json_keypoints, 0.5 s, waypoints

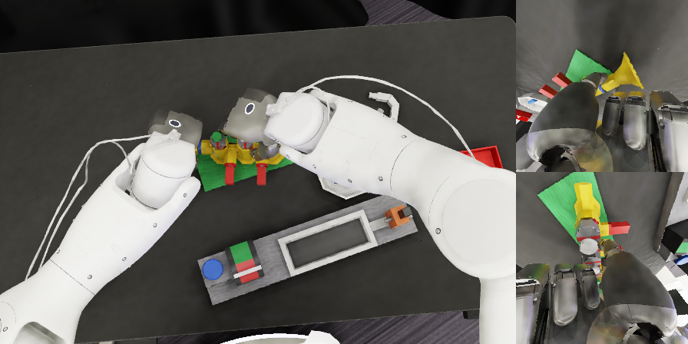R 523 0 70, 0 0 -100, -79 -61 0, 30, tips -50 -79 199, -47 -117 198, -28 -76 99, -8 -78 92, 10 -84 81. L 532 107 40, 1 8 -100, 100 1 1, 17, tips -41 86 197, -41 114 198, -19 77 101, 2 79 94, 19 86 84. Camera 241 7 956, 25 -2 -97, -10 -100 0
{"right": {"points": [523.1, -0.3, 190.2, 542.5, 14.9, 70.2, 503.3, -15.3, 70.3], "thumb": [-49.5, -78.9, 198.9], "index": [-47.1, -117.4, 197.7], "middle": [-27.8, -76.2, 99.2], "ring": [-7.8, -78.0, 92.4], "little": [10.2, -84.1, 81.3]}, "left": {"points": [531.8, 97.5, 159.9, 551.0, 107.2, 40.4, 514.0, 106.7, 40.2], "thumb": [-40.9, 86.5, 196.5], "index": [-40.6, 114.1, 197.8], "middle": [-18.6, 77.5, 101.1], "ring": [1.5, 79.4, 94.4], "little": [19.5, 85.8, 83.7]}}

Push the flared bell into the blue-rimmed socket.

{"right": {"points": [522.4, 0.9, 190.4, 529.9, 7.9, 70.4, 514.1, -4.4, 70.4], "thumb": [-49.7, -78.7, 199.0], "index": [-47.1, -117.3, 197.7]}, "left": {"points": [531.0, 92.5, 160.7, 541.6, 99.5, 41.0, 521.7, 100.3, 40.9], "thumb": [-41.4, 85.7, 196.9], "index": [-40.4, 113.6, 197.6]}}
